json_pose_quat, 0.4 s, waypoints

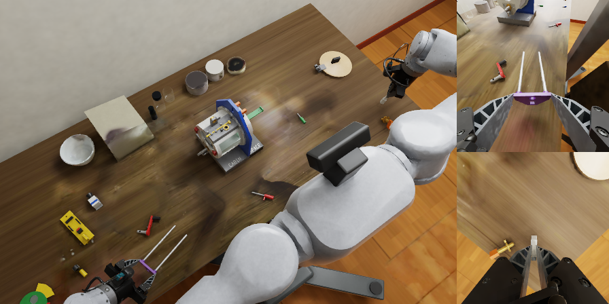R 234 -605 70, 4 8 -100, 63 -78 -4, 5. L 190 430 69, 20 -64 -74, -95 -31 1, 62. Camera -34 286 1134, 35 -23 -91, -56 -83 0
{"right": {"position": [0.234, -0.605, 0.070], "rotation": [0.032, -0.942, -0.331, -0.034], "gripper": 0.005}, "left": {"position": [0.190, 0.430, 0.069], "rotation": [0.216, 0.756, -0.545, 0.291], "gripper": 0.062}}

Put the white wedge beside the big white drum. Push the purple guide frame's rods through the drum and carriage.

{"right": {"position": [0.270, -0.452, 0.102], "rotation": [0.132, -0.888, -0.394, -0.195], "gripper": 0.000}, "left": {"position": [0.321, 0.339, 0.099], "rotation": [0.269, 0.689, -0.589, 0.325], "gripper": 0.021}}
